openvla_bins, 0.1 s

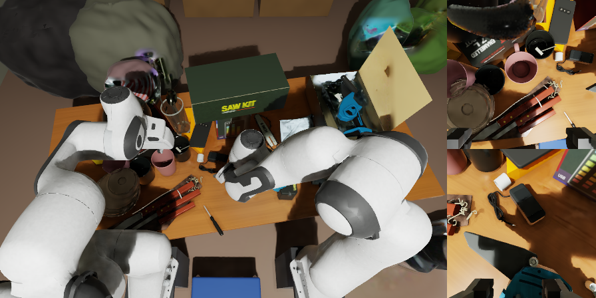R 48 69 1066, -12 35 93, 73 -60 32, 40. L -256 3 911, 2 48 88, 100 0 -2, 78. Camera 1119, -2 -47 -88

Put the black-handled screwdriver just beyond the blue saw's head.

125 134 126 127 129 128 138 128 128 128 128 128 128 255
